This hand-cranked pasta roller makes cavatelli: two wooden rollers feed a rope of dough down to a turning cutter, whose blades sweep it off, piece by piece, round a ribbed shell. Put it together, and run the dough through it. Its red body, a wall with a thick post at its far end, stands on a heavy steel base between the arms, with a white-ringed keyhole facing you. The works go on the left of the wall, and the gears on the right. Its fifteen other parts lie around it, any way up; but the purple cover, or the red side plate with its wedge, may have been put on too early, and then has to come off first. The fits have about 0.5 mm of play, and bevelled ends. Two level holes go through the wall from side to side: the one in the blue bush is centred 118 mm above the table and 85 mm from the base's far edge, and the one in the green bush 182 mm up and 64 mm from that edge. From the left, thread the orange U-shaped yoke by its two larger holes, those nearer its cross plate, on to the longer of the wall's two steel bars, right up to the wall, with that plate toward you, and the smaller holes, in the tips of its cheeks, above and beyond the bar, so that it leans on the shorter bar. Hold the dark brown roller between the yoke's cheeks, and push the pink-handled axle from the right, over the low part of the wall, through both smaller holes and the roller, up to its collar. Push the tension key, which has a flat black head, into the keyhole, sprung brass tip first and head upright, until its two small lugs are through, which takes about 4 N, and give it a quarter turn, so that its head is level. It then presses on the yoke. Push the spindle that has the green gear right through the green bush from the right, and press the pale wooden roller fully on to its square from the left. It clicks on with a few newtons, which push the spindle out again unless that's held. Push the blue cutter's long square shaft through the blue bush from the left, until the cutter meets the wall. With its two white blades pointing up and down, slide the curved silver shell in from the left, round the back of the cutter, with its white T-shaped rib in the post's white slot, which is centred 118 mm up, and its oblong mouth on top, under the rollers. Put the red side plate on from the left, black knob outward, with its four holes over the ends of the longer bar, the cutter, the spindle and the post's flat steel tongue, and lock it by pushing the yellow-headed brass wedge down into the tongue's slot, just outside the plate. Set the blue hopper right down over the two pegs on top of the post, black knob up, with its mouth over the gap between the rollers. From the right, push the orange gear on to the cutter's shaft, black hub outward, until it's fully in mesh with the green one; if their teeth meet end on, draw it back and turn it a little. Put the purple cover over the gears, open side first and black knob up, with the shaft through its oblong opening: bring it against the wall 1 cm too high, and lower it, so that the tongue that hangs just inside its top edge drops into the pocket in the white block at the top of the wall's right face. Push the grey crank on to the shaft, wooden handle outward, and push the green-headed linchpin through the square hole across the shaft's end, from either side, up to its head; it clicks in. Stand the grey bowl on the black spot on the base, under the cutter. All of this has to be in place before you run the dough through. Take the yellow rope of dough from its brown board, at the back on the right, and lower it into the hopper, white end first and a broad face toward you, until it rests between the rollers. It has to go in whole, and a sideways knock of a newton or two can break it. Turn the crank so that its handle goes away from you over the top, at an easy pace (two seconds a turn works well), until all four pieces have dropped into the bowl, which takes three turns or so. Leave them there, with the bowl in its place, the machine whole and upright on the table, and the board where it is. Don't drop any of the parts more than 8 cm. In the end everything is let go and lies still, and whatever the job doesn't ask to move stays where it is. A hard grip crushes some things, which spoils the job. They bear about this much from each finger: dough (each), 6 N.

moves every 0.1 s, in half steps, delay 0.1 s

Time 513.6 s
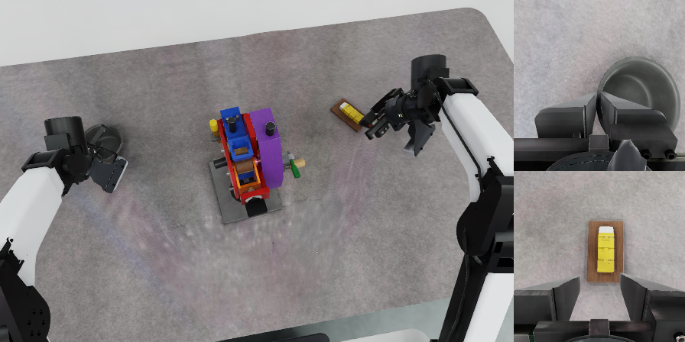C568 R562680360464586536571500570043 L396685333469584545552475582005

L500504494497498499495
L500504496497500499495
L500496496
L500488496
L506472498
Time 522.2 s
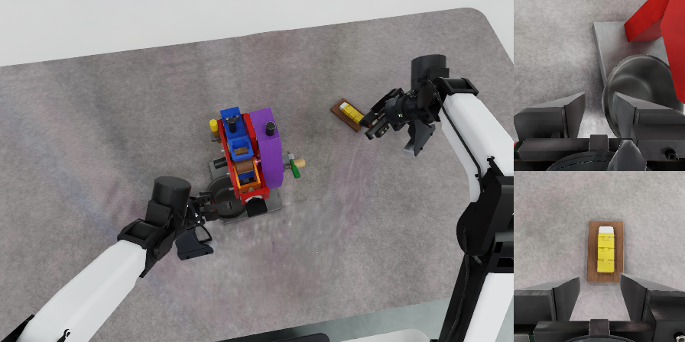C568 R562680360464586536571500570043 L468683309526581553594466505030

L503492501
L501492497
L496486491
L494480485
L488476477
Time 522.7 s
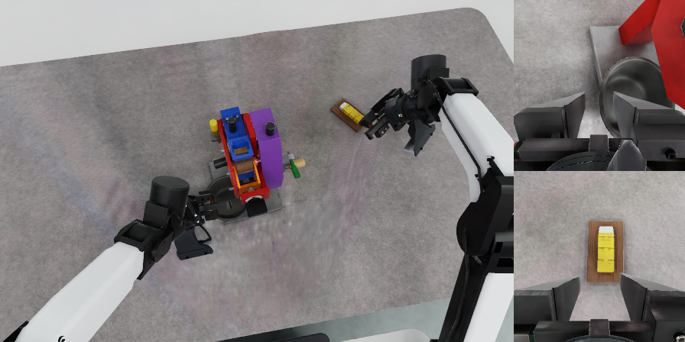C568 R562680360464586536571500570043 L469680309528579554593465504030

L487474473
L487480475
L490488480
L493498488
L495504493
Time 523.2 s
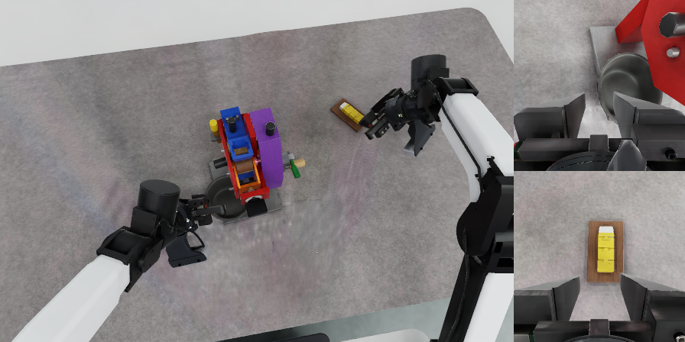C568 R562680360464586536571500570043 L467674305528579554593464504030

L496506495
L497504497
L497504497
L497504497
L498504496
hold
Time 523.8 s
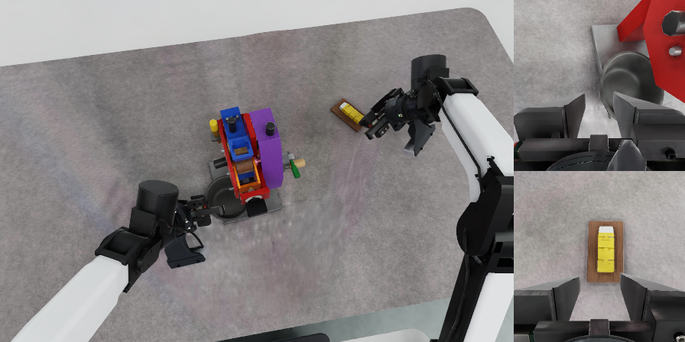C568 R562680360464586536571500570043 L466674304527580554593465505030

hold
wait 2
L502500495502502499500
L502502490506506498500
L505506487510508498484
L507508486513510499484
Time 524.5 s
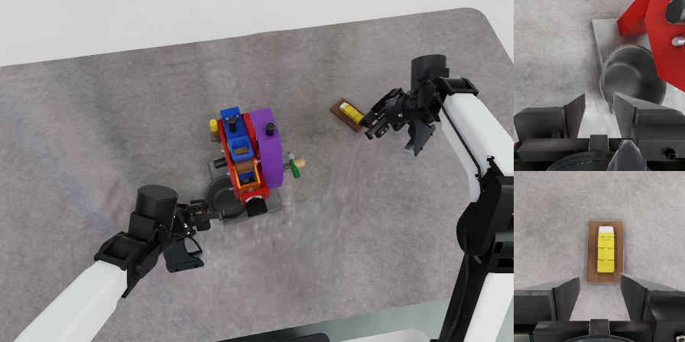C568 R562680360464586536571500570043 L466676302529579554593464502027

L514514486513512499483
L519516488513514499490
L523514497510514498491
L526510506508512499500
L526504515506506500500
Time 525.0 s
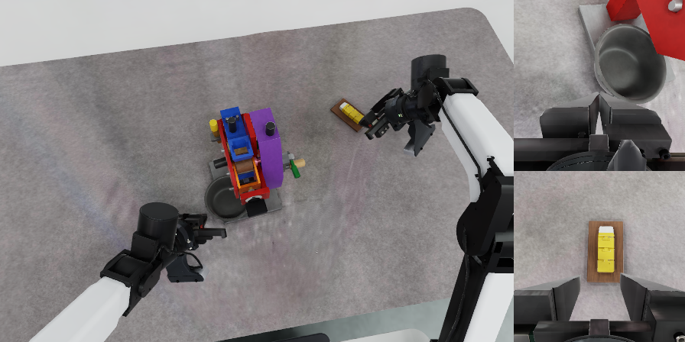C568 R562680360464586536571500570043 L469680299535575556593464491000

L524500520
L522494528
L521494530
L520496526
L516496524
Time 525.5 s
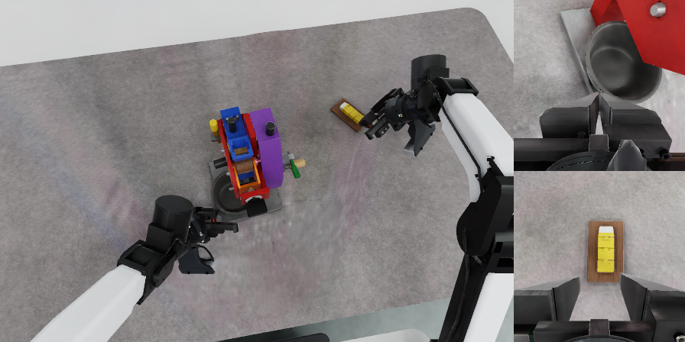C568 R562680360464586536571500570043 L475681303536574556593464487000

L512496519
L509498516
L510498513
L510498513
L507498512
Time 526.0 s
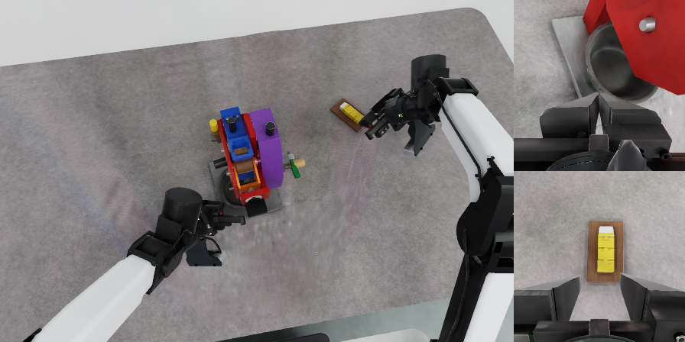C568 R562680360464586536571500570043 L478681307536574556593464487000

L505498513
L506498510
L506498508
L502498506
L500498504
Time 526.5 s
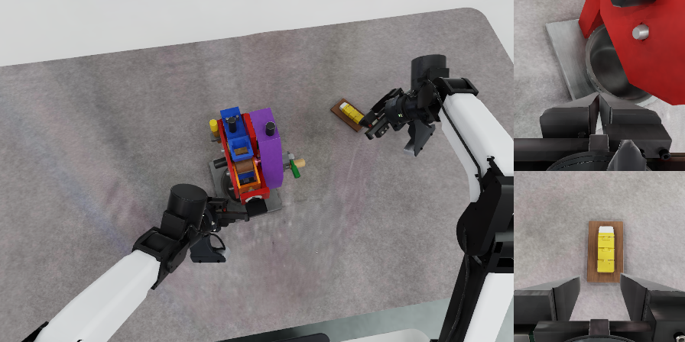C568 R562680360464586536571500570043 L480681308536574556593464487000

L500498504
L500498504
L500498504
hold
L496500500
L494500496
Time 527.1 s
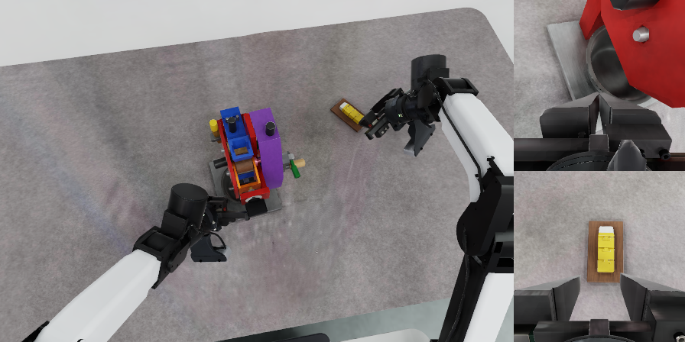C568 R562680360464586536571500570043 L480681308536574557593464488000

L486496488
L481494480
L486494486
L489488483
L486482476
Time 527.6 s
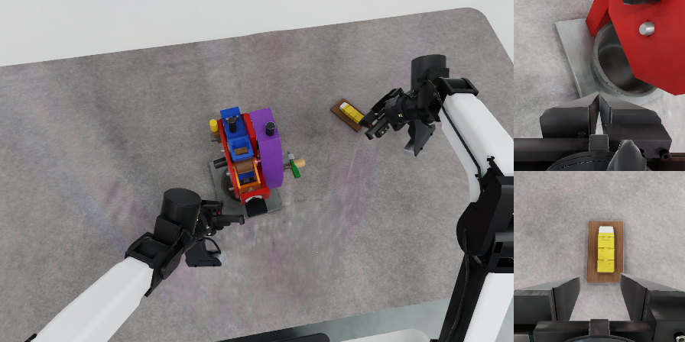C568 R562680360464586536571500570043 L477679305535574558593464489000

L486482476
L490488482
L495498487
L499502492
L500504494
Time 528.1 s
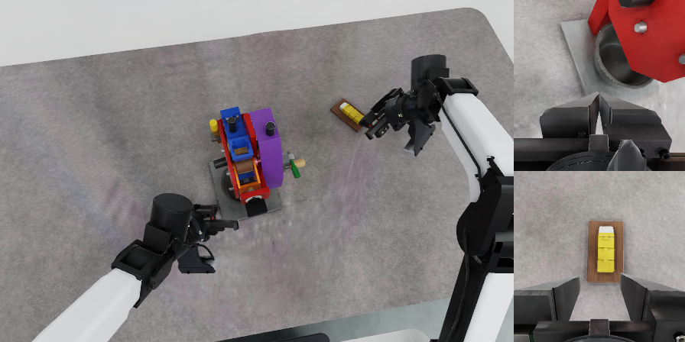C568 R562680360464586536571500570043 L475676303535574558593464489000

L500502496
L500502496
L500502496
hold
hold
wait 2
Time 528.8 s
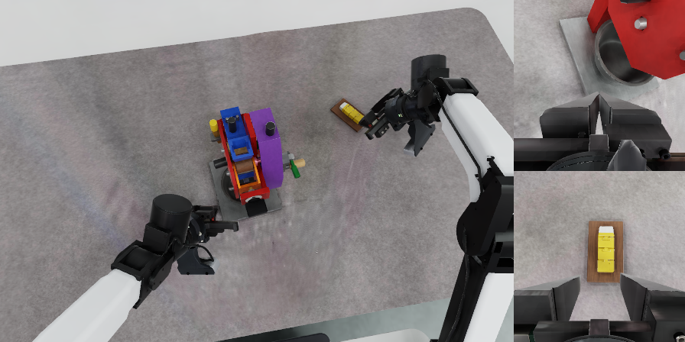C568 R562680360464586536571500570043 L475676302536574557593464489000

R508494503500502500500 L496498500498496496500
R514488507499506503500 L493494499497492493500
R510492504 L486486497493482488500
R506498500 L483480496490474482500
L479478496489470479500
L476478495488466477500
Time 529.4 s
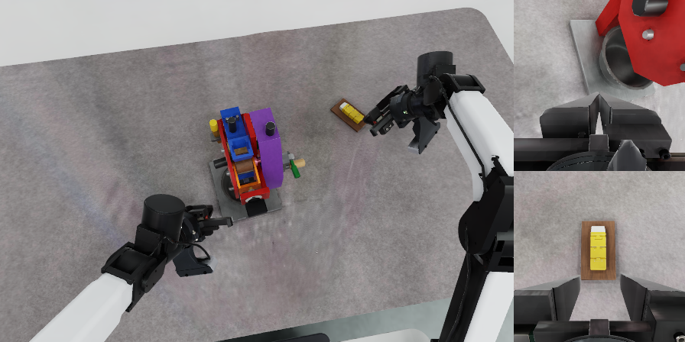C568 R565679361465586537573500569043 L472673301535573558590457500000

L476478495486464476500
L478478494486464476500
L476478495487464475500
L477476497489464474500
L477478497487464475514
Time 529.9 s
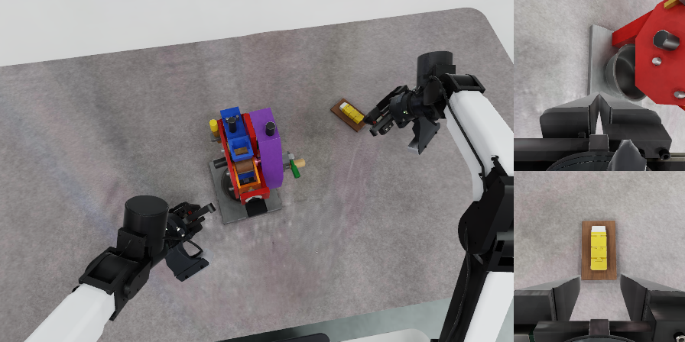C568 R565679361464586537573501568043 L467668299533573560577442528000

L476480495486464476506
L476478495487464475500
L478476498489464474500
L480476498489464474506
L480478498489464474506
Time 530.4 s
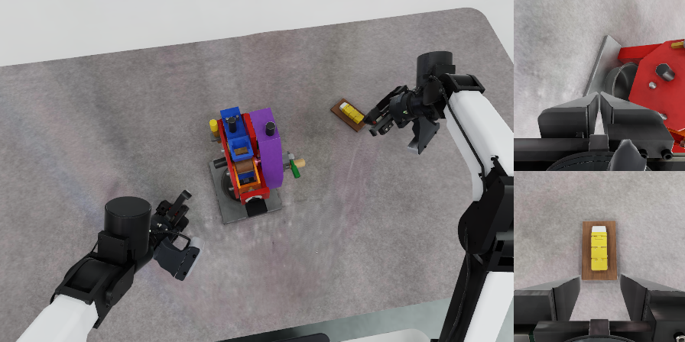C568 R565679361464586537573501568043 L461664297530573561554434552003

L479476496489464474505
L480476498489464474500
L481476497489464474500
L481478495489464474500
L479478496489464474505
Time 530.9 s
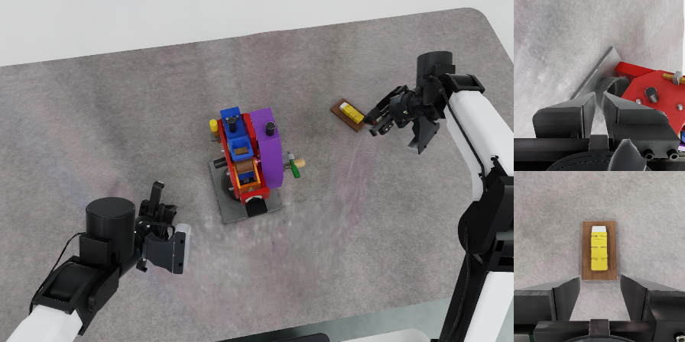C568 R565679361464586537573501568043 L457660295527573562525432569008

L480478498490464476505
L481478497490464476505
L481478495491462473500
L481480495491462473500
L481480495491464473500
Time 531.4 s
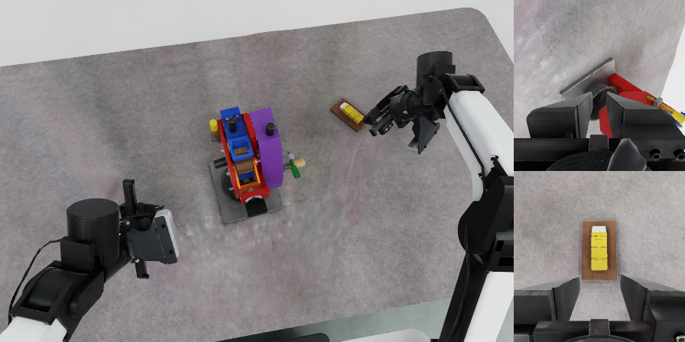C568 R565679361464586537573501568043 L453655292524574563489438578015

L481480495492464475505
L483478496492464475505
L485478495491464473505
L483480496491462473500
L482480494492462475500
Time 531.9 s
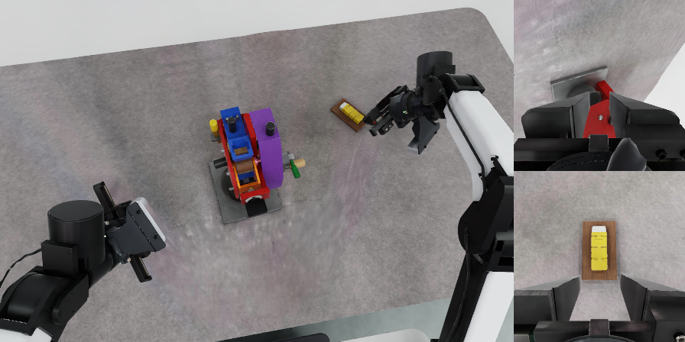C568 R565679361464586537573501568043 L449652290521575562457450575022

L482480494492464475500
L482480494492464475500
L485480495492464475500
L487480495494464474500
L485480495494462474500
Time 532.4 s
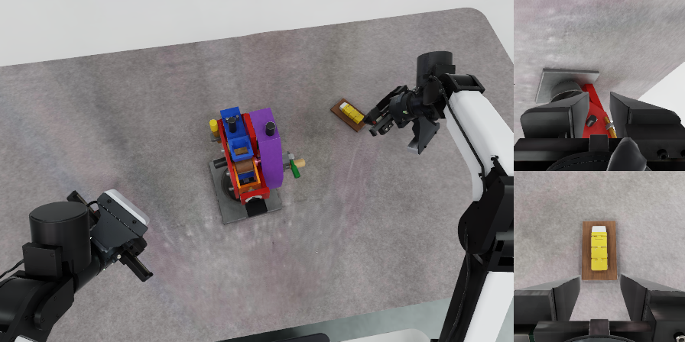C568 R565679361464586537573501568043 L446649288518577561432464564022

L485482495494462474500
L485482495494462474500
L484482494494462474500
L486482493494464476500
L487482495493464477500
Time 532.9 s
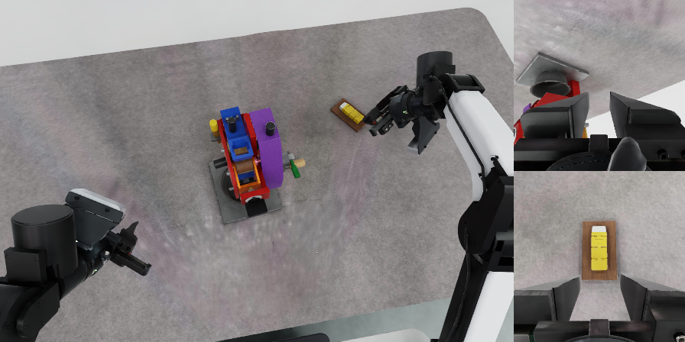C568 R565679361464586537573501568043 L444647286516578560412484544022

L487482495493462477500
L485482495494462476500
L484486494495464478500
L490486498498476486500
L493486499498476486500
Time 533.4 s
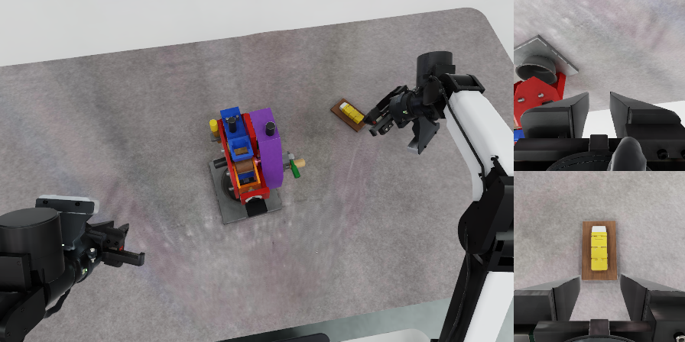C568 R565679361464586537573501568043 L441644283513580559402502520022

L490486498498472484500
L488486498498474486500
L492488501500480489500
L495488504502490495500
L495490504504494498500
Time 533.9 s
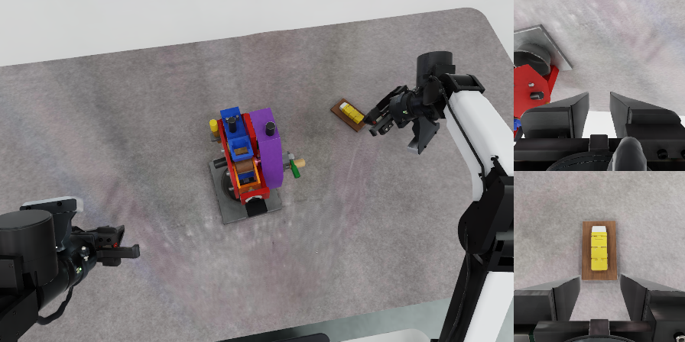C568 R565679361464586537573501568043 L440643282512581558401513503022

L496490506
L498490505
L496492506
L498492505
L498494505
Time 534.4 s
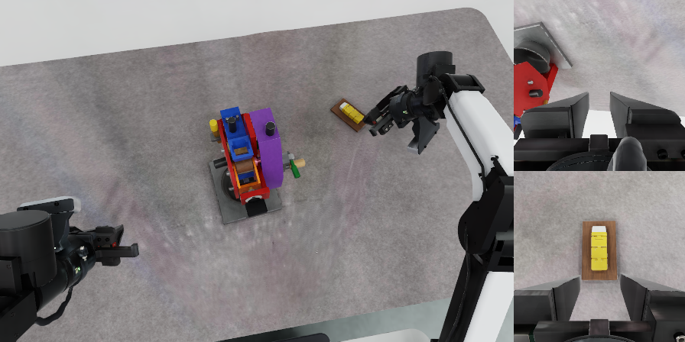C568 R565679361464586537573501568043 L440643282512580558401514502022

L497496503
L499498503
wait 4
R497506503
R495512504
R491522510
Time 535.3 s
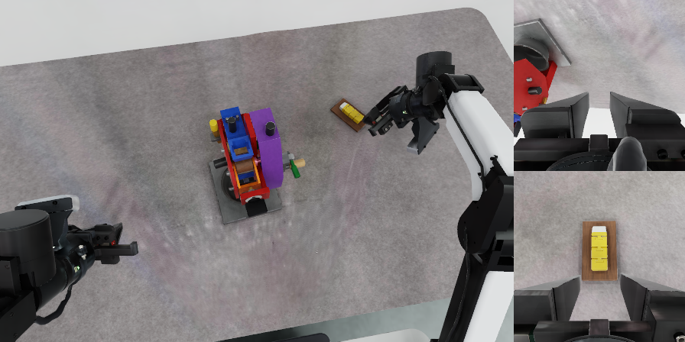C568 R564679361464586536573501568043 L440642283512580559401513502022

R488526514
R492522512
R494516511
R496512510
R495514509
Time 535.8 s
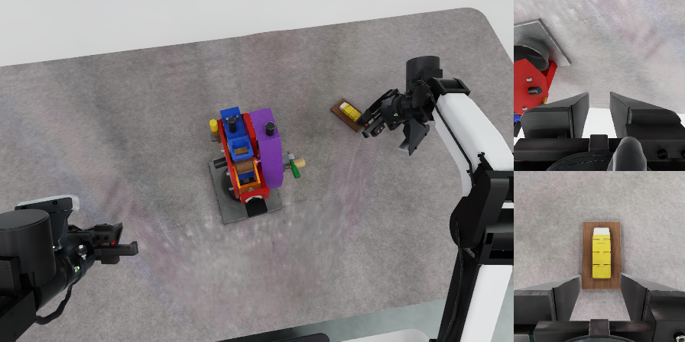C568 R562685363464586536573502569043 L440642283512580559401513502022

R495510509
R498510510
R498510510
R499510507
R498508505
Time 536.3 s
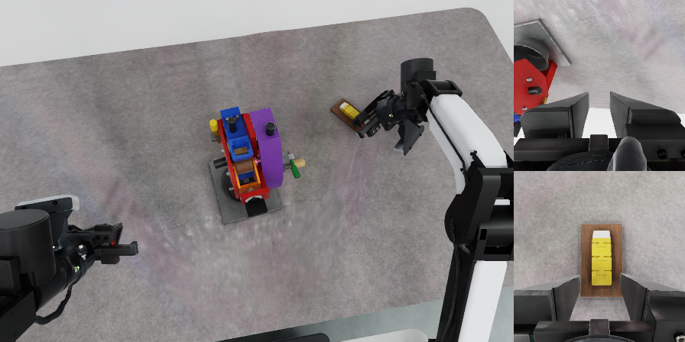C568 R560688364463586535573503569043 L440642283512580559401513502022

R500506504
R502504504
R502502504
hold
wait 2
R503500501501500497477
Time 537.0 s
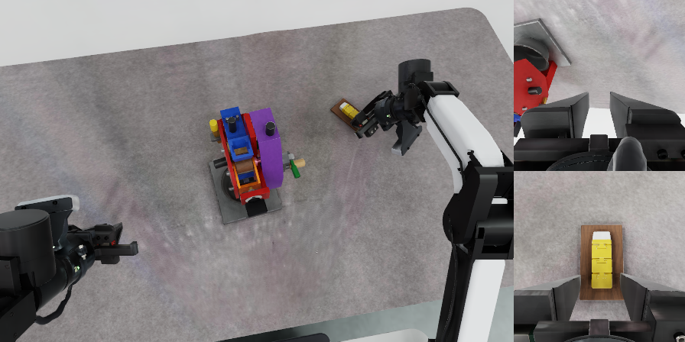C568 R560688365464586536573502569043 L440642283512580559401513502022

R503500501502500499477
R500500500502500499487
hold
hold
hold
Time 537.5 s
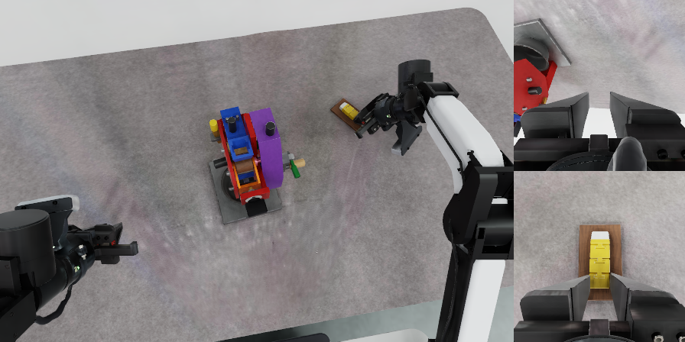C568 R560689365464586537573501569022 L440642283512580559401513502022

R500494500
R500490500
R500478500
R500466500
R495458498501496497500
R490456498504492494500
R478458494510484487500
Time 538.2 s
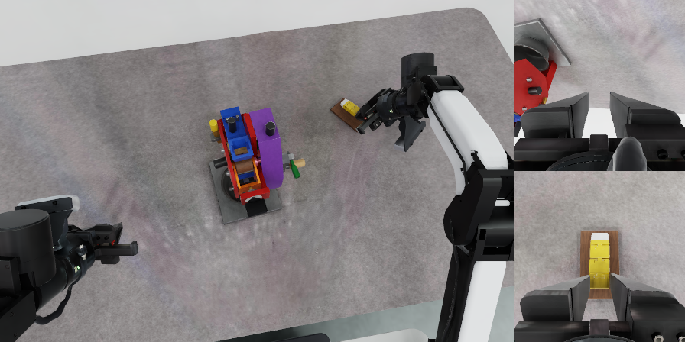C568 R560682365465586537572499570022 L440642283512580559401513502022

R470458491514478481500
R464458491517474478500
R464460491519472477500
R466458492519470477500
R467456494520470476500
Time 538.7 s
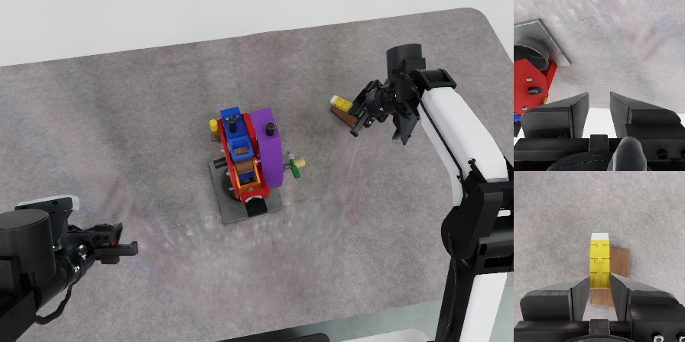C568 R552674363471587540557482580022 L440642283512580559401513502022

R469456493520470476500
R466456492522472474500
R466454492522472476500
R465452493522470476500
R467452494522470476500
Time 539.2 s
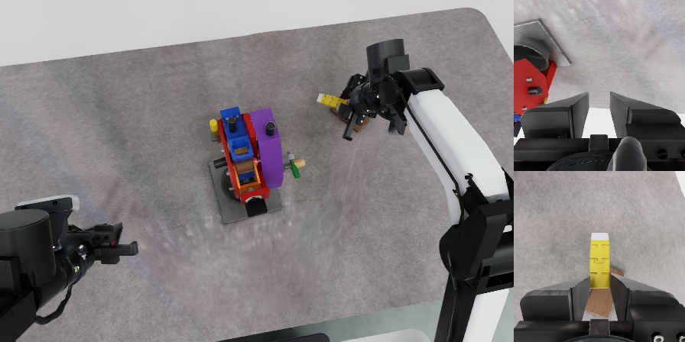C568 R543665360476585547532462587022 L440642283512580559401513502022

R467452494522470476500
R466452492522472476500
R465450493522472476500
R464450491522470476500
R462450492522470476500
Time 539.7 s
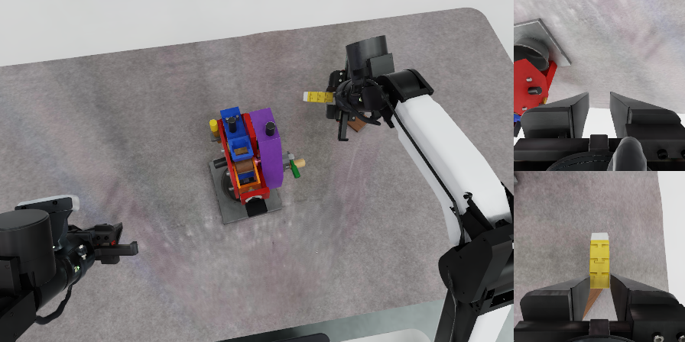C568 R533654357480581555500444583022 L440642283512580559401513502022

R462448492524470475500
R461450490524472475500
R459448491524472475500
R459450489522472476500
R461452490522472476500
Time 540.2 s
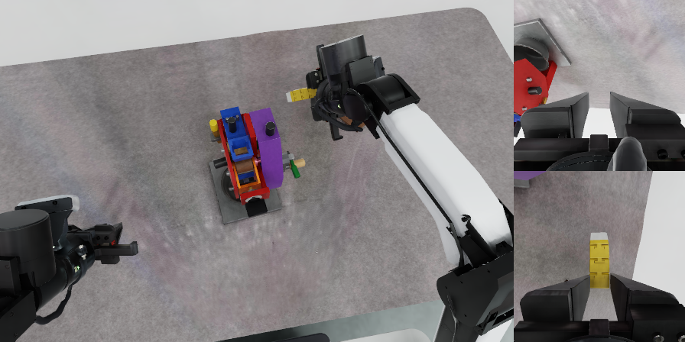C568 R524646353480576561473436572022 L440642283512580559401513502022

R461450490521474478500
R472458494516480482500
R481468497514486488500
R496482500508494492500
R502488504506498498500
